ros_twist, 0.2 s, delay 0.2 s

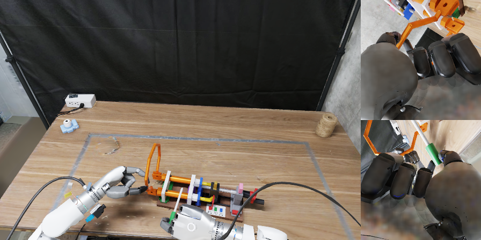R 284 82 116, 68 34 -65, -16 -80 -58, 13, tips -67 -151 227, -67 -172 228, -31 -138 134, -12 -143 127, 7 -146 125. L 387 167 155, -10 -96 -28, 99 -11 2, 8, tips -47 161 216, -48 179 217, -18 147 127, 0 152 117, 17 159 112. Camera -65 50 836, 75 2 -66, 4 -100 1

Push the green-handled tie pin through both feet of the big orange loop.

right_twist: {linear: {x: 0.001, y: -0.002, z: -0.004}, angular: {x: 0.00, y: 0.00, z: 0.00}}
right_gripper: {position: 0.000}
right_thumb: {thumb_x: 0.000, thumb_y: 0.000, thumb_z: 0.000}
right_index: {index_x: 0.000, index_y: 0.000, index_z: 0.000}
right_middle: {middle_x: 0.000, middle_y: 0.000, middle_z: 0.000}
right_ring: {ring_x: 0.000, ring_y: 0.000, ring_z: 0.000}
right_little: {little_x: 0.000, little_y: 0.000, little_z: 0.000}
left_twist: {linear: {x: 0.000, y: 0.000, z: 0.000}, angular: {x: 0.00, y: 0.00, z: 0.00}}
left_gripper: {position: 0.000}
left_thumb: {thumb_x: 0.000, thumb_y: 0.000, thumb_z: 0.000}
left_index: {index_x: 0.000, index_y: 0.000, index_z: 0.000}
left_middle: {middle_x: 0.000, middle_y: 0.000, middle_z: 0.000}
left_ring: {ring_x: 0.000, ring_y: 0.000, ring_z: 0.000}
left_little: {little_x: 0.000, little_y: 0.000, little_z: 0.000}
